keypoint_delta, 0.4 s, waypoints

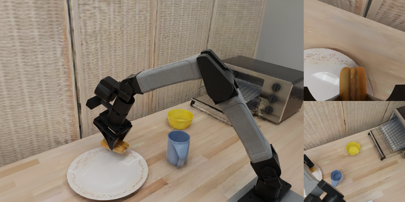R -107 492 686, -38 90 23, 49 -1 87, 44. Camera 557, 2 42 91, 100 -4 0

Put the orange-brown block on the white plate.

R500500444495496497480497490
